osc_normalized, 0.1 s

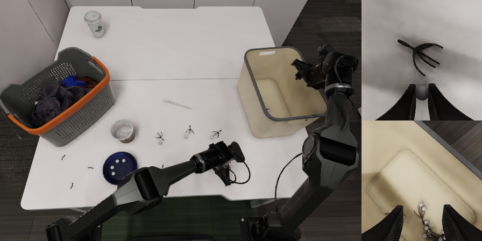R 494 -500 256, 46 -18 -87, -64 -75 -18, 39. L 238 -194 21, 8 -17 -98, -96 -28 -3, 13. Camera -2 -2 866, 48 -5 -88, -3 -100 3

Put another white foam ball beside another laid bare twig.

[0.000, 0.000, 0.000, 0.000, 0.000, 0.000, 0.20, 0.000, 0.000, 0.000, 0.000, 0.000, 0.000, 0.44]
